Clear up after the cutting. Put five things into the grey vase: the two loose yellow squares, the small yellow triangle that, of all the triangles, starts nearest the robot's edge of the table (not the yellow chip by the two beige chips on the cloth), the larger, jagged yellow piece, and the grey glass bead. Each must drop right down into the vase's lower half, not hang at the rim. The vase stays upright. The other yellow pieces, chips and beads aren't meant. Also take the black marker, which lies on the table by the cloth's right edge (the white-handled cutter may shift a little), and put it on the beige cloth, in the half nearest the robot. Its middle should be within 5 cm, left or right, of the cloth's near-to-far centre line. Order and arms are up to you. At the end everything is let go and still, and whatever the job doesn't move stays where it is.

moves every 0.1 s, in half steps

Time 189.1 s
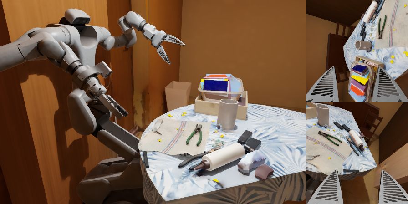C520 R477582434572565474497465406119e351544422 L540537551574557465443581511119e453513652

L505530496503500503460
L510558492505502507460
L510550492504502505460
L510552492508502510462
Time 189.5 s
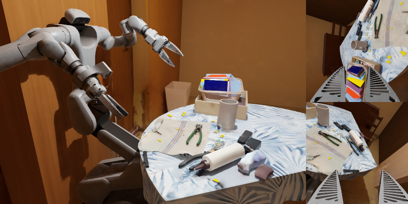C520 R477582434572565474497465406119e351544422 L541547550571561466440578515054e456512651

L512562491514504516472
L514564491516506515495
L516560490517506517500
L513568489516508522500
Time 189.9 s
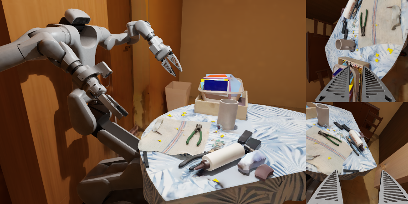C520 R477582434572565474497465406119e351544422 L542563548561574471430567525036e461507647

L523520487512506510500
L531514485514506510500e574500471
L532526484519508517500e598502460
L529518481514508514500e586490462
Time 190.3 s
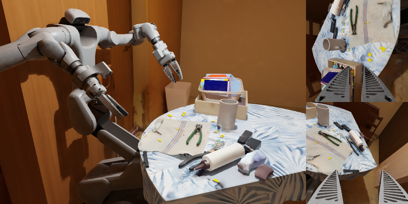C520 R477582434572565474497465406119e351544422 L543575548550583476423555532037e472508643

L530530476518512521500e594472453
L532542476522514524500e598458443
L533528479520514518500e580452450
L534540481521516522500e581446441
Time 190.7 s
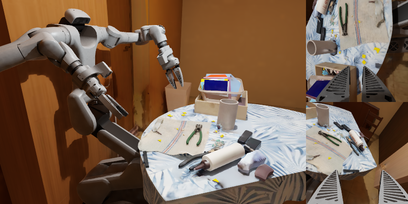C520 R477582434572565474497465406119e351544422 L544585545536591481418541540037e484506637

L537548484524516525500e582444432
L534532488520512518500e563450441
L533532486518512519500e556460439
L535528479511512517500
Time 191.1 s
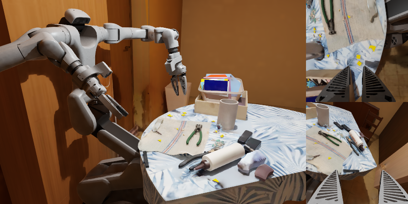C520 R477582434572565474497465406119e351544422 L548596544520598490417522551037e496500626

L517536483508510516500
L509550488508508516500
L510558488509508518500
L505562490509508520500e537500438
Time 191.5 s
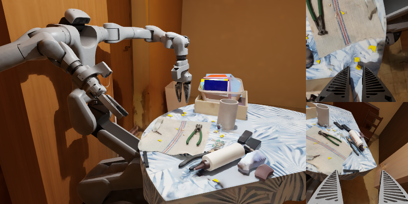C520 R477582434572565474497465406119e351544422 L550605542509600495417510556037e502501617

L503536490507506512500
L512522487
L505532492501502502500
L501536496e510490475
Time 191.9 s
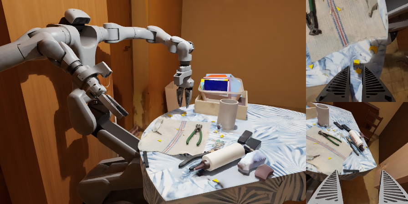C520 R477582434572565474497465406119e351544422 L550615541502600499418502558037e506501610

L501530496501502504500e509482473
L515506488
L508508493
L501512496
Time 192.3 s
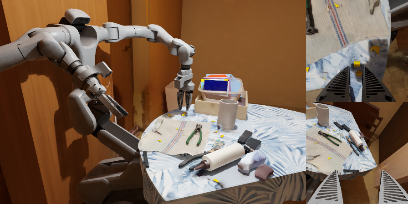C520 R477582434572565474497465406119e351544422 L552618541501600499419502558037e507500607

L499514496501502502500e505482479
L499514498e506476476
L513496489
L508502493
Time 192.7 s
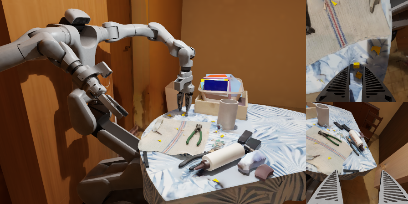C520 R477582434572565474497465406119e351544422 L552621541501600499419501559037e508497604

L501506497501500502500
L499504498e503488486
L496504499e502488489
L506492493
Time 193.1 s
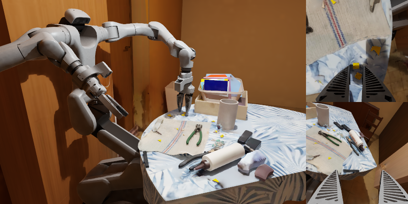C520 R477582434572565474497465406119e351544422 L551622541499600500419500559037e508496602

L502496495
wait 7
L500502500
L500502500500498500500
L499504498
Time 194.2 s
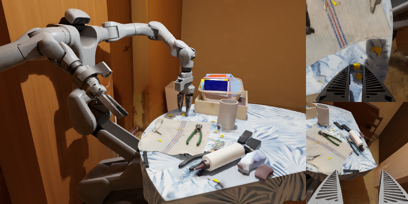C520 R477582434572565474497465406119e351544422 L552621540500600499419500559037e508496602

Le500482487
L498504501500496500500e501478485
L509492495
L506496498
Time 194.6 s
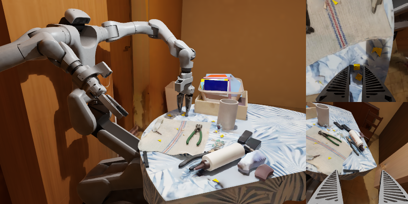C520 R477582434572565474497465406119e351544422 L551622540500600499418500557037e508493600

L500500500500498500500
L500502500
L500506500
L500510500e502490487
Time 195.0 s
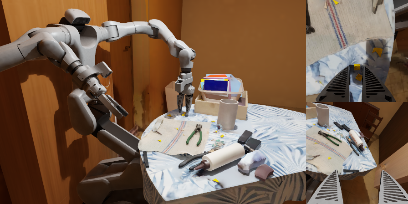C520 R477582434572565474497465406119e351544422 L551623540499600499418500557037e508493600

L501510502e502488487
L507500495
L503504497
L498508501
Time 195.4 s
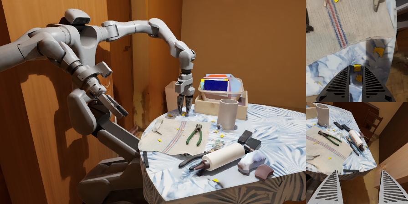C520 R477582434572565474497465406119e351544422 L552624540500600499418500557037e509492598

L498508501
L496506501
L498506501
L498508501
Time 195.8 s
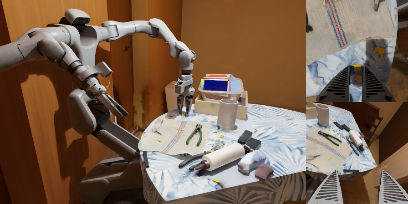C520 R477582434572565474497465406119e351544422 L552625540500600499418500557037e509493598

L496508501e501494491
L496506501e500492489
L500500500
hold
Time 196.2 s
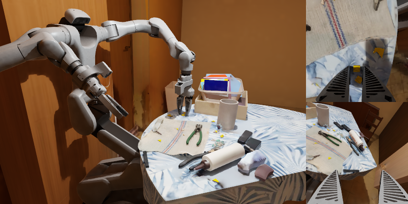C520 R477582434572565474497465406119e351544422 L551626540500600499418500557037e509492596

hold
hold
L500502500500500500495
L500504500500500500495
L498504501500500500492
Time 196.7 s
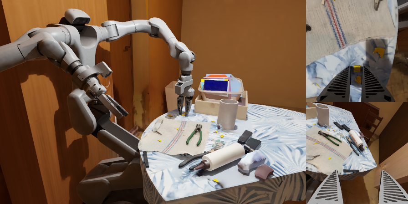C520 R477582434572565474497465406119e351544422 L552626540500600499418500557032e509492596

L498504501500500500492
L498502501500500500492
L501500502500500500492
L501500502500500500495
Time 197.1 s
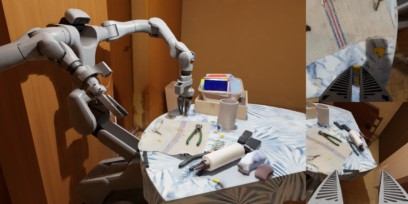C520 R477582434572565474497465406119e351544422 L551626540500600499418500557018e509492597

L501500502500500500492
L501500502500500500492
L501500502500500500493
L501500502500500500495
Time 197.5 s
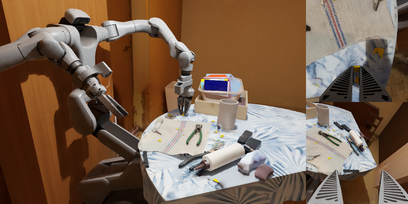C520 R477582434572565474497465406119e351544422 L551626540500600499418500557017e509492597

L501500502500500500495
L500500500500500500506
hold
hold
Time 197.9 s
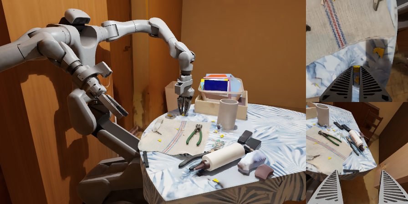C520 R477582434572565474497465406119e351544422 L551626540500600499418500557017e509491597

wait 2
L505482496
L510466492
L527444480499500496500
L538430469497502492500
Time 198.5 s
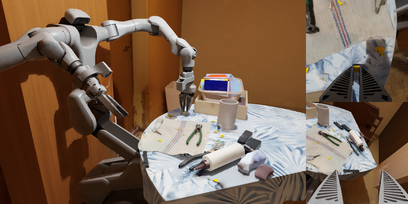C520 R477582434572565474497465406119e351544422 L555619538501600499418502557017e508488596

L554416457493504488500
L568408447492504484500
L581404441491504480500
L584406438492506477500
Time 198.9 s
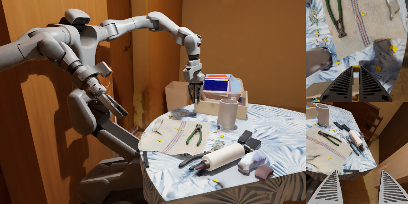C520 R477582434572565474497465406119e351544422 L569601528513599493420515559017e507482593

L589414434491506476500
L592418430489508476500
L595428427492506477500
L596436425492506479500
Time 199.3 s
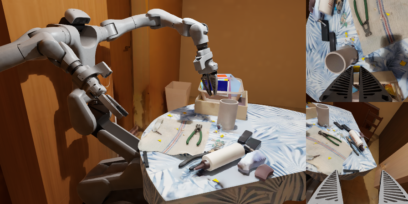C520 R477582434572565474497465406119e351544422 L588584514529595486427531560017e507480586

L585466429494506483500e512522440
L575492438495504487500e513536438
L549534459
L530554470
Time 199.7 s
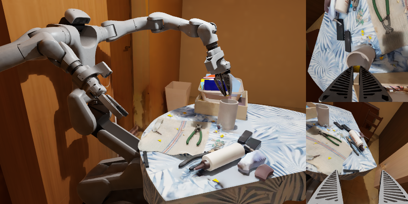C520 R477582434572565474497465406119e351544422 L602584504536592482430539561017e509485575

L512548481
L504534488
L502516493
L500506494
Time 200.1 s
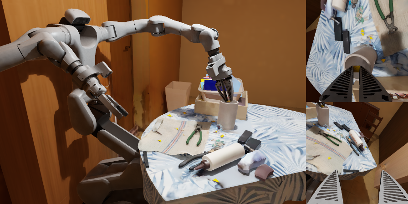C520 R477582434572565474497465406119e351544422 L603590503535592483430538561017e509489571

L501500496
L501500496
L501498496
L501498496
L499500496
L499500496
L501498496
hold
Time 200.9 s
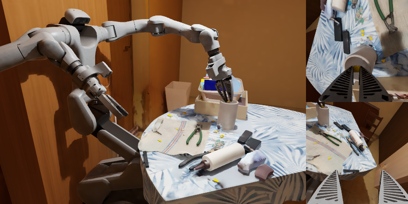C520 R477582434572565474497465406119e351544422 L603590502535592483431538561017e509489571

hold
hold
L499498496499500498514
L499500498499500498509
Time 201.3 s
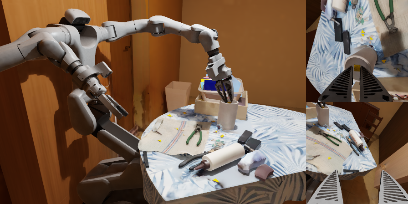C520 R477582434572565474497465406119e351544422 L603590502536592482431539561021e509489571

hold
L503496503
L503496503
L503498503
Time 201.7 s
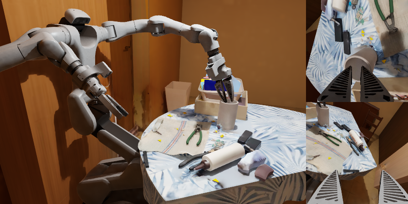C520 R477582434572565474497465406119e351544422 L603590502536592482431539561026e509489571

hold
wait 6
L496482501
L491466503
L469456515501502504500
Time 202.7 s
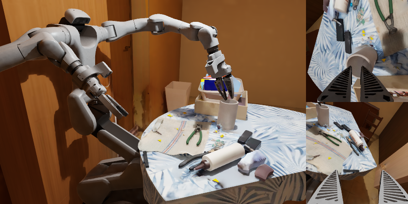C520 R477582434572565474497465406119e351544422 L602585503536591482431539561026e509486574

L452454526502502506500
L423476541506504511500
L401498551509504514500
L391522557510506516505
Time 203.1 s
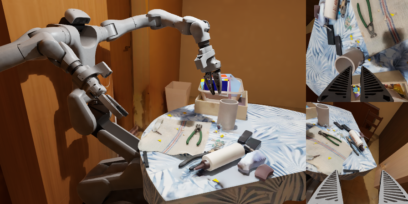C520 R477582434572565474497465406119e351544422 L586583511529595486431531566027e507479585

L387536558511508517505
L385548559509508520511
L388554556509508520509
L390562555509508520509
